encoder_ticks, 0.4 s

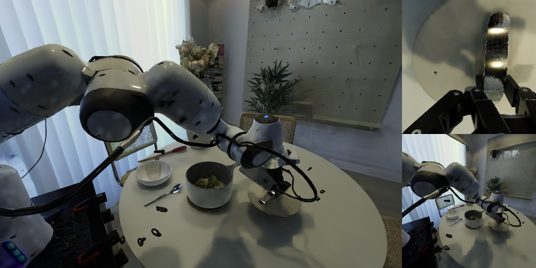R joints -34 65 21 -72 -24 151 -6, 774 -242 87, 30 -1 -95, 6 100 0, 26. Camera 190 -574 603, 53 75 -40, 81 -58 -1
1660,2791,2289,1230,1777,3762,1984,26

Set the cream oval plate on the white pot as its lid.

1657,2771,2293,1216,1778,3757,1986,0
